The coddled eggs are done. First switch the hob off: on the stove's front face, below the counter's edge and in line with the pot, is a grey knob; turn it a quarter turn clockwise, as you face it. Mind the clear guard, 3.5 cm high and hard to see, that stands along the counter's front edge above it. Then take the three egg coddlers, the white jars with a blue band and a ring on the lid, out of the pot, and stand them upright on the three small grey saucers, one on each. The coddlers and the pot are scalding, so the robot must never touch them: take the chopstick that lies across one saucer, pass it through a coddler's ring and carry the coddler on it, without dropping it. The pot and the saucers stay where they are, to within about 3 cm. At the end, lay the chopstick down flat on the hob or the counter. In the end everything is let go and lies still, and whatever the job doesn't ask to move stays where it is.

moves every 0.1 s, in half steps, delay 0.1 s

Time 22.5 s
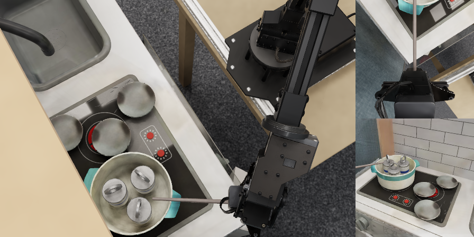C573 R525655265508600503497504400005

R499492477493496500495
R497490481491498501495
R497488481491498501495
R495486482491500501495
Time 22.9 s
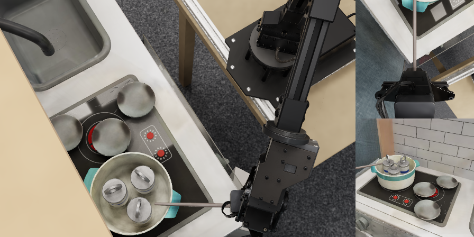C573 R526656264508600503498504400005

R496486483491500501495
R496486483493500500495
R497490488
R497494492
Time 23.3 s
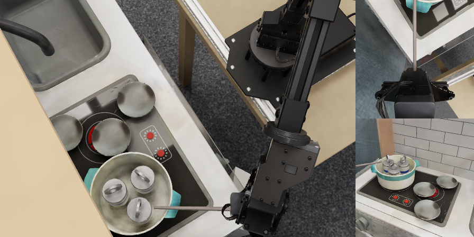C573 R525654262508600501499501400005

R498496497
R498496497
hold
hold
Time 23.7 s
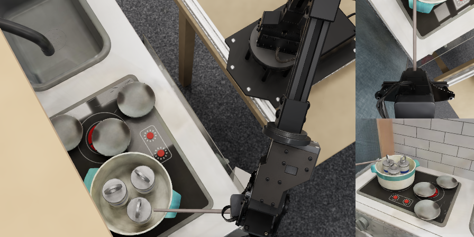C573 R525654261508600500499500400005

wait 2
R484500505501502502495
R468500509504504502495
R450502508
R438504507
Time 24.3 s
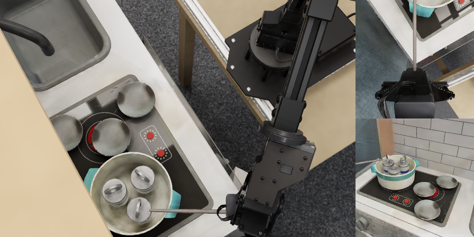C573 R521654261508600499499499400005

R448506507
R461506506
R482494502501502509495
R497482499501502513495
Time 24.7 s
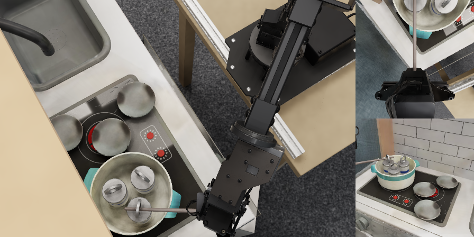C573 R514654262507600499497500400005

R501462502500498519495
R500446504501496521495
R493418507498494515495
R488402510497490507495
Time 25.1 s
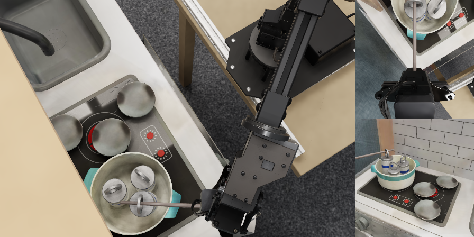C573 R514646263499600503497503400005

R476408525496490505495
R465420539495492503495
R454456551498496501495
R448484557
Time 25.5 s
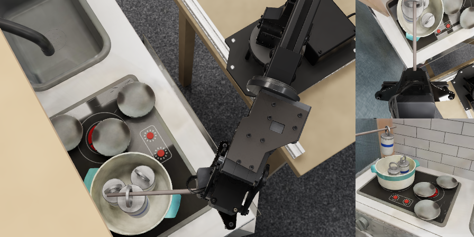C573 R509631268498600500507500400005

R449498561503500501495
R450504563503498501495
R449512561501498502495
R449512558
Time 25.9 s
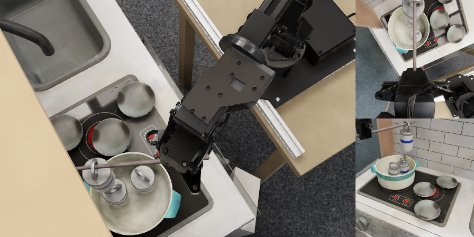C573 R499631279498600500512500401005

R453520556500500500495
R453530556
R456534557502500499495
R457538556503498498495
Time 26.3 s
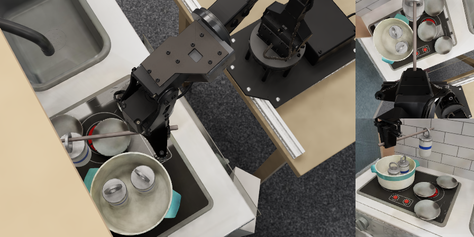C573 R489634289497600499515499401005

R461544554
R466544548502500496495
R481532533
R487528525
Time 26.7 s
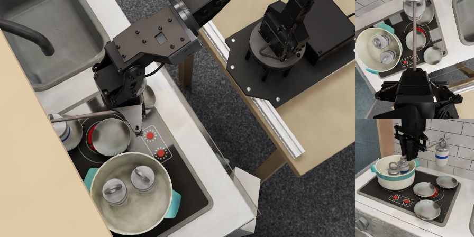C573 R482640297498600500517500401005

R490532521500498500495
R491532520
R495528518
R498524515
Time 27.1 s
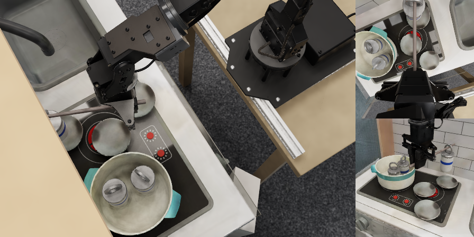C573 R479645300497600499519499402005

R499520513501500497495
R501514509
R503516508
R503518508
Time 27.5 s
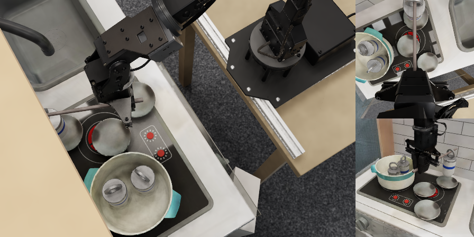C573 R478647301497600499519499402005

R503520508501498497495
R503520508
R503514505
R506508506
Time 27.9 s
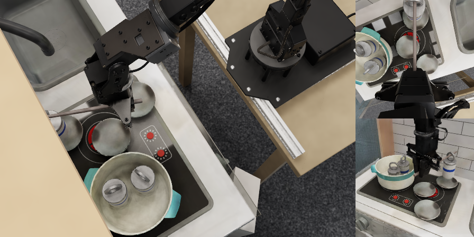C573 R478649301498600499520499402005

R505506504
R506506506
R506506506
R503506505
R502506503
